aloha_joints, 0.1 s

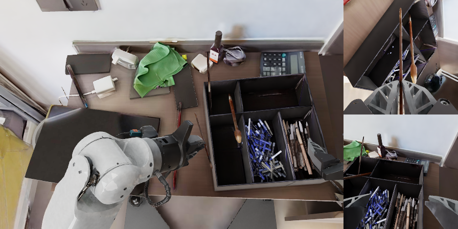R joints -119 -78 124 -134 0 49 48, 356 -295 236, 77 24 -59, 29 -96 -1, 79. L joints 90 -70 -68 -127 -129 6 76, 342 -19 217, 35 -64 -69, 60 -41 69, 2. Camera 170 -3 843, 37 8 -93, 4 -100 -7
[1.575, -1.229, -1.187, -2.219, -2.249, 0.113, 1.325, 0.03, -2.073, -1.366, 2.157, -2.344, -0.008, 0.856, 0.840, 1.00]

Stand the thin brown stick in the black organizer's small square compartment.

[1.566, -1.265, -1.199, -2.175, -2.335, 0.058, 1.258, 0.00, -2.073, -1.366, 2.157, -2.344, -0.008, 0.856, 0.840, 1.00]
